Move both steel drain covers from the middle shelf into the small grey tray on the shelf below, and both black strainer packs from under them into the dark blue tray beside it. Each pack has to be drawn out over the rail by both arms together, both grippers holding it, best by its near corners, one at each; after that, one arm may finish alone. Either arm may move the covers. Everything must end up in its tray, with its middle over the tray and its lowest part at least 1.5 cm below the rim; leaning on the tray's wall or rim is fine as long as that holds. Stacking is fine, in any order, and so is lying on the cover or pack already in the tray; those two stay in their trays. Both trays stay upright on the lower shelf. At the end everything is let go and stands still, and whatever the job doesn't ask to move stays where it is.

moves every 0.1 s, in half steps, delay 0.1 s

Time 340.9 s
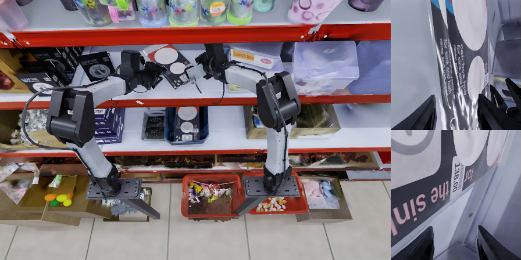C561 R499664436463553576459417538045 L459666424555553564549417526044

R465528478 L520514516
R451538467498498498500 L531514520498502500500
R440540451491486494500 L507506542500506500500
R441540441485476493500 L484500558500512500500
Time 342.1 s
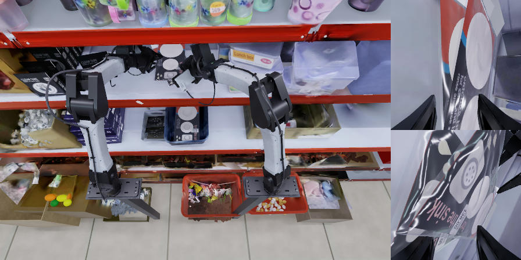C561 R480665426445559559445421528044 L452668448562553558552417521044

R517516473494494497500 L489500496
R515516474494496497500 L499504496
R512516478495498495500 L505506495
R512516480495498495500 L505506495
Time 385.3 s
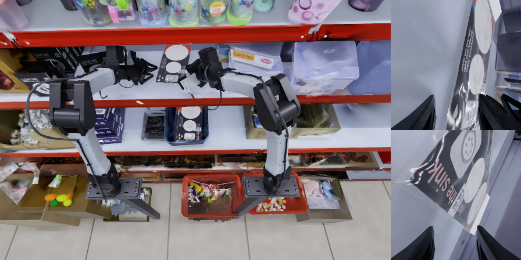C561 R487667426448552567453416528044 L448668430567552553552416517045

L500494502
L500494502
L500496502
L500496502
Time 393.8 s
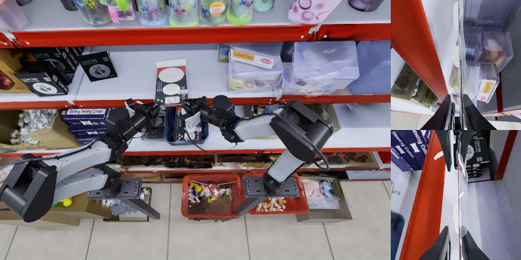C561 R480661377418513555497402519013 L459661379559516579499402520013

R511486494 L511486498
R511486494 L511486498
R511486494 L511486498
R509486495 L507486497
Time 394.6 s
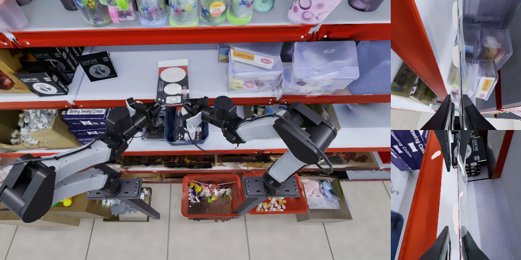C561 R481660377418512556499402519013 L461660378561515578499402520013

hold
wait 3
R503488494500502500490 L503490494498502500490
R506478489498506500490 L506478491496506499490
R513454474494512501490 L511454482494512501490
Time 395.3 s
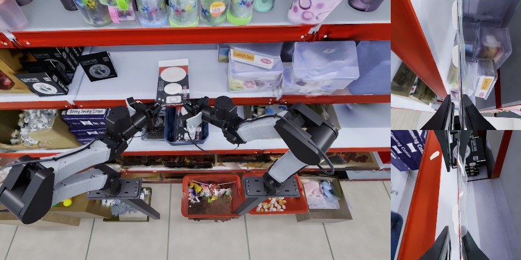C561 R482658376419512557499402519012 L461658378562515577500402520013

R517438462490518500490 L517438475490518500490
R519414449487524502490 L521416463487522502490
R516400442487528504490 L520402455487524504490
R510392433487532506490 L516392446485526503490
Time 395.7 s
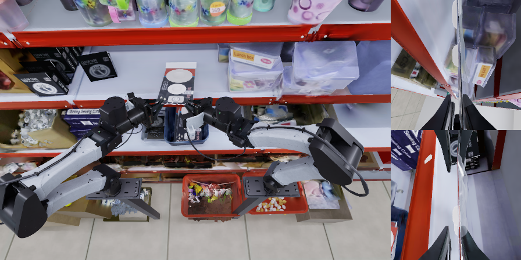C561 R485648368424517563503404529012 L464648372570523567504405530013

R507392424485534505490 L512394441485526505490
R501396415483534507490 L510396431481528507490
R498398408483536507490 L507400424480526509490
R496412408480534509490 L505412424478526508490
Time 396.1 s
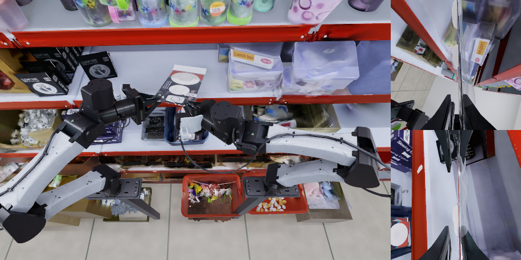C561 R485630352434522572512409539012 L465630359579534551513409540013

R495426414476534510490 L505422426476524508490
R493454424469534513490 L504452434469522513490
R490468429467532516490 L503468438467520516490
R491514435458528521490 L504516444458516521490
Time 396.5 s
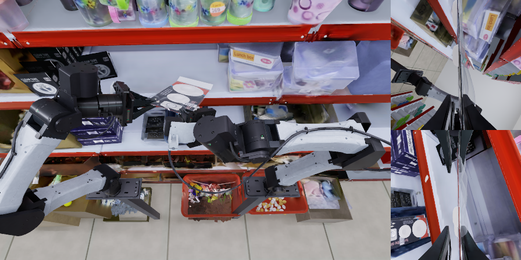C561 R483617335441531575523418552012 L465617345582546533525419553013

R492552442451524526490 L505554448451512524490
R500604478458516519490 L512604480460504519490
R508634510471508513490 L517634507473496514490
R518658534483498503533 L523660530480488509490
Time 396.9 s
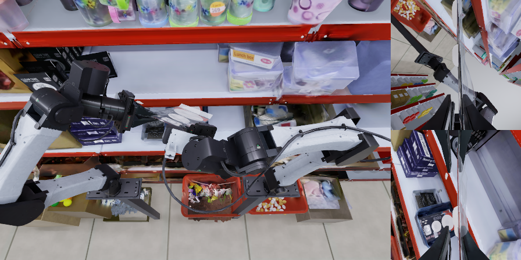C561 R484625327443541571535434566012 L466626338579560516536435566013

R521660544489492496533 L524666539485484505490
R524650549496482489521 L514658545489478504490
R530650550503476480500 L503656549491472505490
R542626540510470477500 L498644559497466506490
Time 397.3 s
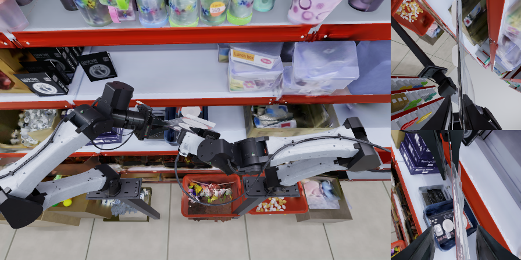C561 R487646334440541569541442570044 L471648344579559516535436568013

R554610526515466474500 L491638563497464506490
R553552524513470472500 L486630569499462508490
R544506528511476470500 L482628570499460508490
R535474533511482472500 L478620569501458508490
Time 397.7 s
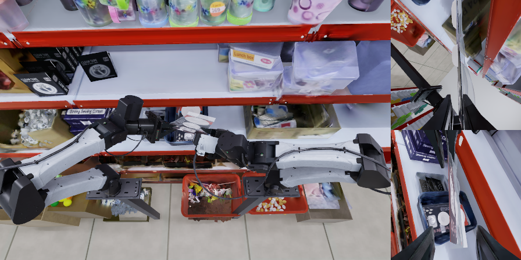C561 R499662343437542565529435570044 L474668354579554529524430567013

R530456536510484475500 L474618568501456508490
R526444537512486480500 L472616566499456508490
R524444537511486482500 L470614564499458508490
R523452532509486481500 L467612559499458508490
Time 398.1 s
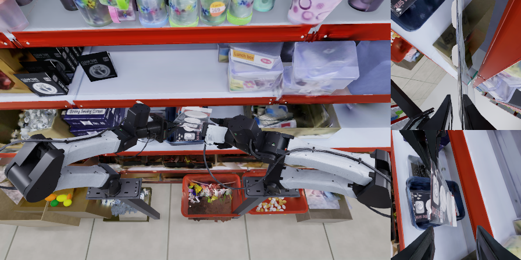C561 R506658350441547565520430568044 L476679364576550542515424564013

R521456530509486483500 L466608555499460508490
R517460527507486485500 L465600549497462508490
R514462525507488485500 L464592542497464508490
R509468520506488487500 L465578536495466505490
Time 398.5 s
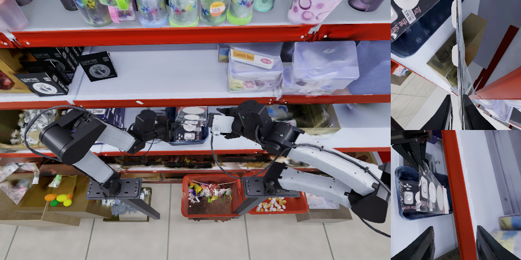C561 R513652356443549566513426566044 L476692373571546554506420560013

R507472517504490489500 L464570530495468505490
R504482511502492490500 L467556525495472503490
R501486508501492492500 L470546521495476503490
R497492506499494494500 L473532516495480503490
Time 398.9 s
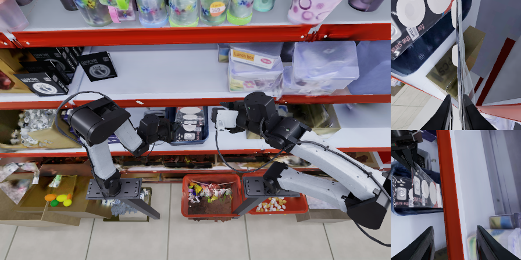C561 R516647359443549567508423563044 L475702378565546561502419559013

R495496505499496494500 L477520514496482501490
R493496505 L479510513498482500490
R495498505 L479510513496484499490
R495496505 L480510511496484501490
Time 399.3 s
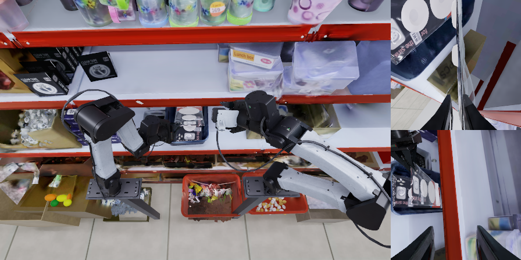C561 R516646359443549566507423563044 L475704379564546562501419559013

R495496505 L480510511496484501490
R495498505 L482510509496486501490
L487510504496492501490
L491508503
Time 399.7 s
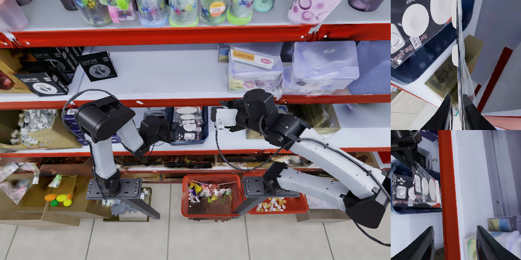C561 R515646359443550565505423563044 L473704380561547564498420559013

L496504499
L498504498
hold
hold
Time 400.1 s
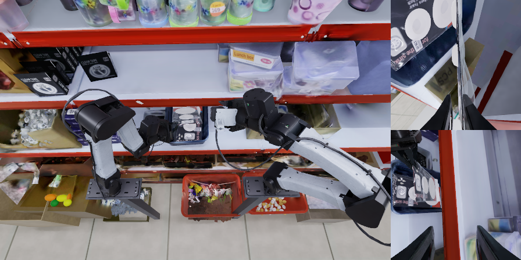C561 R515646359443550565505423564044 L472705380559548565497420560013

hold
L500520502498498510507
L501540508495496519500
L502566514490494525514
L500588514487494528500
L497600506482496531511
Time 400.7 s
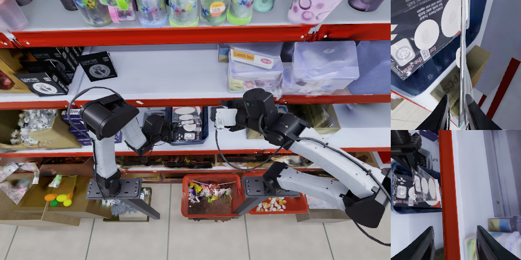C561 R515646360443550565505423564044 L471713382552556564502424565022

L502588511485498530500
L508570514485500526513
L508560512483500525512
L511540508480502521514
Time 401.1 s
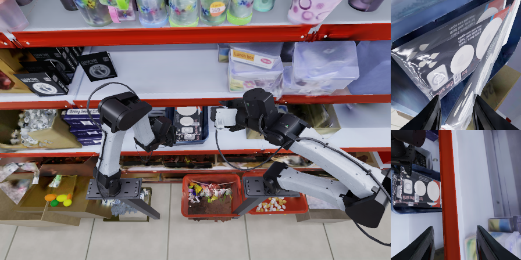C561 R515646360443550565505423564044 L469730382539573556513436576037

L513522508478504519509
L511502506485506514506
L512484502490508510500
L508462491501514504500
